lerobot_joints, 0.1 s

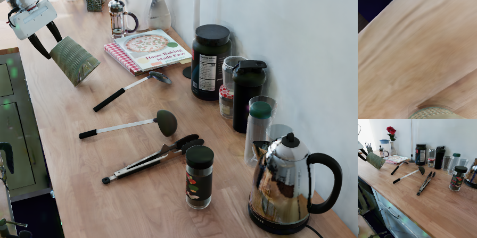R joints 27 5 33 -118 -35 109 -17, 369 387 122, 36 -36 -86, 68 73 -3, 86. Camera 154 -1156 893, 33 74 -58, 91 -41 0
{"j1.pos": 26.7, "j2.pos": 4.9, "j3.pos": 33.1, "j4.pos": -118.1, "j5.pos": -35.2, "j6.pos": 108.9, "j7.pos": -16.6, "grip.pos": 100}

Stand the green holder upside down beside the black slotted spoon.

{"j1.pos": 23.1, "j2.pos": -1.4, "j3.pos": 30.4, "j4.pos": -122.6, "j5.pos": -25.8, "j6.pos": 116.5, "j7.pos": -26.3, "grip.pos": 53}
